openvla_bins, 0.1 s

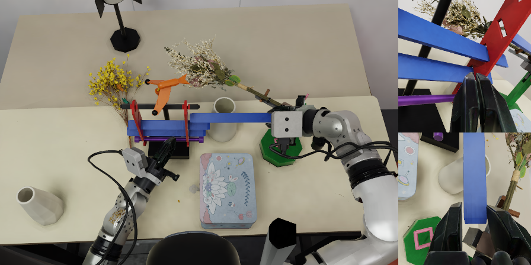R 158 -32 762, -58 -10 81, 0 -99 -13, 21. L -64 21 804, 51 -81 27, 72 24 -65, 0. Camera 864, -1 -46 -89

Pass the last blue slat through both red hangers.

128 128 128 128 128 128 0 127 128 130 123 116 125 0
